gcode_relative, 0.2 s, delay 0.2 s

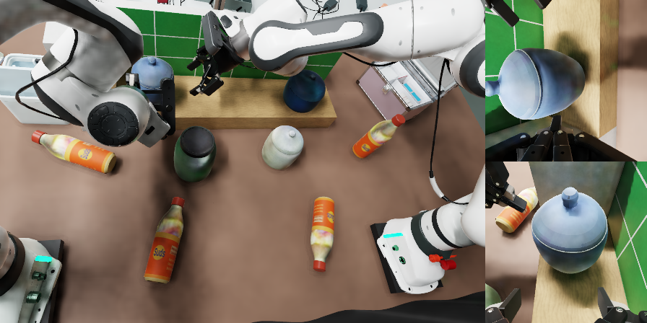R 463 138 170, -4 65 -76, 100 6 0, 90. L 383 277 184, 72 0 -70, -70 -3 -72, 0. Camera -121 199 815, 44 -25 -86, -10 -97 23

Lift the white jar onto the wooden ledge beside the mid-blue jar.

T1 G91 G1 X-19.2 Y-48.1 Z2.2 A-1.9 B0.0 C-0.1 S90.0
T2 G91 G1 X-16.5 Y-48.3 Z9.8 A0.1 B0.8 C-2.7 S0.1
